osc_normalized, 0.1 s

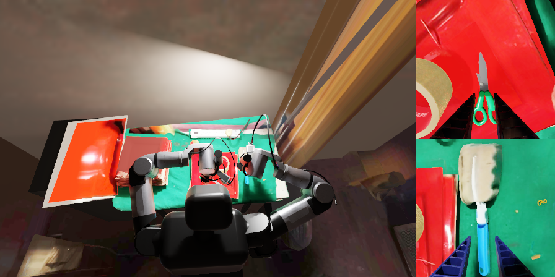R 344 -249 51, 37 -2 -93, -9 -100 -2, 36. L 305 -44 33, -2 -9 -100, -80 59 -4, 29. Camera -83 -23 1159, 49 -2 -87, -6 -100 -1

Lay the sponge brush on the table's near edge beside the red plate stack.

[0.007, -0.001, -0.050, -0.014, 0.008, -0.001, 0.29, 0.002, -0.002, 0.073, -0.002, -0.002, -0.001, 0.41]
